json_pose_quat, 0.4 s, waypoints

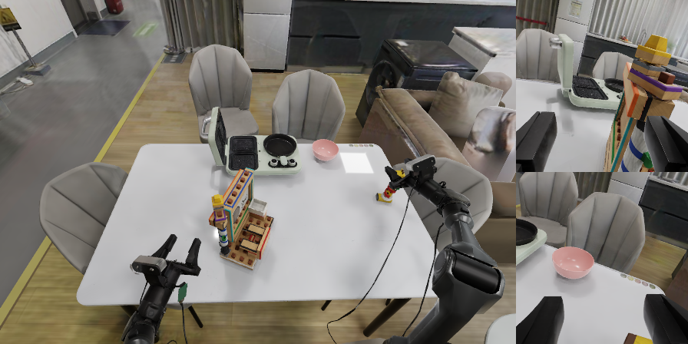R 525 -437 269, 95 21 -24, 27 -93 24, 54. L 272 259 230, 96 -28 5, -29 -93 22, 60. Camera -74 79 875, 69 -4 -73, -3 -100 2
{"right": {"position": [0.525, -0.437, 0.269], "rotation": [0.008, 0.766, 0.183, 0.617], "gripper": 0.054}, "left": {"position": [0.272, 0.259, 0.230], "rotation": [0.183, 0.688, -0.022, 0.702], "gripper": 0.060}}

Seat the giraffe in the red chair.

{"right": {"position": [0.511, -0.543, 0.158], "rotation": [-0.099, 0.763, 0.132, 0.624], "gripper": 0.055}, "left": {"position": [0.272, 0.259, 0.232], "rotation": [0.181, 0.687, -0.025, 0.704]}}
